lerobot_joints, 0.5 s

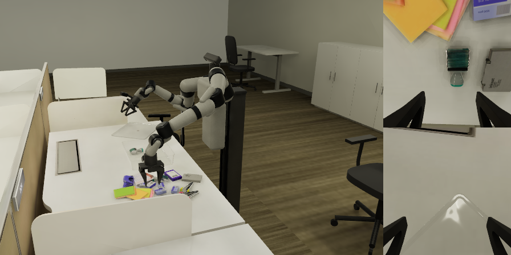R joints 11 44 42 -133 30 75 -35, 502 -406 167, 72 13 -68, 17 -99 -1, 89. L joints -63 60 -66 -65 -10 -1 -67, 511 472 104, 0 13 -99, -100 -3 -1, 55. Torso joints 669. Base. Camera 770 1770 845, -30 -89 -34, -95 32 0
{"right_j1.pos": 11.3, "right_j2.pos": 44.2, "right_j3.pos": 42.4, "right_j4.pos": -132.7, "right_j5.pos": 30.5, "right_j6.pos": 75.1, "right_j7.pos": -35.4, "right_grip.pos": 99, "left_j1.pos": -62.8, "left_j2.pos": 59.5, "left_j3.pos": -65.9, "left_j4.pos": -64.6, "left_j5.pos": -9.8, "left_j6.pos": -1.5, "left_j7.pos": -67.4, "left_grip.pos": 61, "t1.pos": 669.3, "forward.pos": 0.0, "left.pos": 0.0, "turn_left.pos": 0.0}

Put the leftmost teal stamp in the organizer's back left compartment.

{"right_j1.pos": 11.3, "right_j2.pos": 44.2, "right_j3.pos": 42.4, "right_j4.pos": -132.7, "right_j5.pos": 30.5, "right_j6.pos": 75.1, "right_j7.pos": -35.4, "right_grip.pos": 99, "left_j1.pos": -61.9, "left_j2.pos": 58.9, "left_j3.pos": -64.8, "left_j4.pos": -61.8, "left_j5.pos": -10.1, "left_j6.pos": -1.4, "left_j7.pos": -68.2, "left_grip.pos": 62, "t1.pos": 669.3, "forward.pos": 0.0, "left.pos": 0.0, "turn_left.pos": 0.2}
